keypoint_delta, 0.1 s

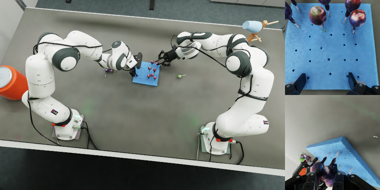R 138 1137 684, -78 60 -15, 51 48 -72, 27. L -22 1188 635, 37 93 -5, -13 0 -99, 85. Camera 1206, 2 94 34, 100 -2 0

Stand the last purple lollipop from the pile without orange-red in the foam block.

R498492503514513480487487520 L500508500500500505500500496
